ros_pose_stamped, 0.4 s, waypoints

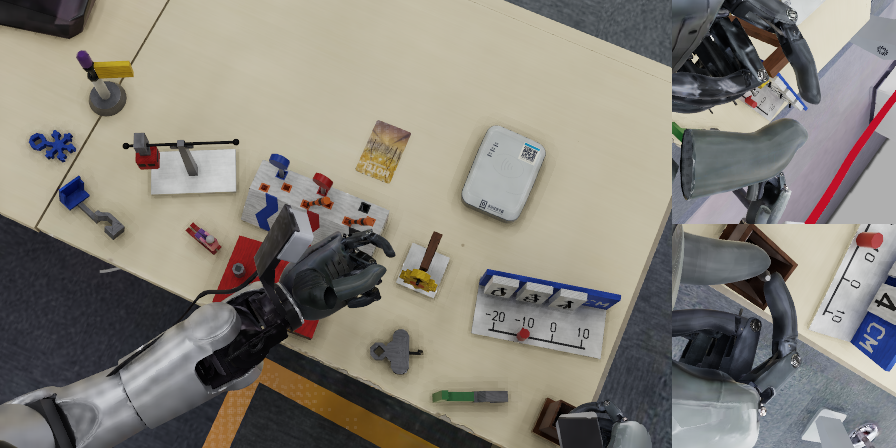R 349 -225 88, 8 76 -65, 98 4 17, 0, tips -22 156 33, -8 154 80, -19 121 31, -40 123 35, -59 115 34. L 380 61 236, 18 -90 41, -91 0 40, 19, tips 45 -121 83, 40 -147 118, 16 -111 61, -1 -116 67, -23 -112 66. Camera 140 -5 1228, 25 13 -96, 47 -88 0
right_pose: {position: {x: 0.3493, y: -0.2248, z: 0.0876}, orientation: {x: -0.603, y: -0.678, z: -0.342, w: 0.244}}
right_gripper: {position: 0.0002}
right_thumb: {thumb_x: -0.0221, thumb_y: 0.1562, thumb_z: 0.0332}
right_index: {index_x: -0.0081, index_y: 0.1537, index_z: 0.0796}
right_middle: {middle_x: -0.0193, middle_y: 0.1206, middle_z: 0.0307}
right_ring: {ring_x: -0.0398, ring_y: 0.1234, ring_z: 0.0353}
right_little: {little_x: -0.0589, little_y: 0.1154, little_z: 0.0344}
left_pose: {position: {x: 0.3803, y: 0.0608, z: 0.2360}, orientation: {x: 0.489, y: -0.240, z: 0.512, w: 0.664}}
left_gripper: {position: 0.0188}
left_thumb: {thumb_x: 0.0446, thumb_y: -0.1206, thumb_z: 0.0835}
left_index: {index_x: 0.0402, index_y: -0.1472, index_z: 0.1182}
left_middle: {middle_x: 0.0162, middle_y: -0.1109, middle_z: 0.0609}
left_ring: {ring_x: -0.0013, ring_y: -0.1157, ring_z: 0.0673}
left_little: {little_x: -0.0226, little_y: -0.1124, little_z: 0.0661}

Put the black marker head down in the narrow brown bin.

right_pose: {position: {x: 0.3497, y: -0.2250, z: 0.0880}, orientation: {x: -0.601, y: -0.679, z: -0.345, w: 0.241}}
right_gripper: {position: 0.0087}
right_thumb: {thumb_x: -0.0335, thumb_y: 0.1544, thumb_z: 0.0333}
right_index: {index_x: -0.0090, index_y: 0.1580, index_z: 0.0813}
left_pose: {position: {x: 0.3804, y: 0.0610, z: 0.2361}, orientation: {x: 0.489, y: -0.240, z: 0.512, w: 0.664}}
left_gripper: {position: 0.0242}
left_thumb: {thumb_x: 0.0446, thumb_y: -0.1206, thumb_z: 0.0831}
left_index: {index_x: 0.0402, index_y: -0.1467, index_z: 0.1180}
